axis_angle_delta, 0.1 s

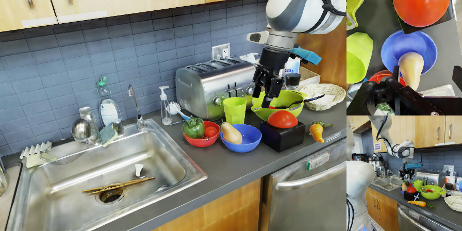R 478 66 169, 12 21 -97, -91 42 -2, 76. Camera -25 587 481, 83 -36 -43, -45 -89 -12

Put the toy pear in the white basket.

position: 2.0 1.4 -0.3; rotation: 0.30 -0.30 0.91 4.7
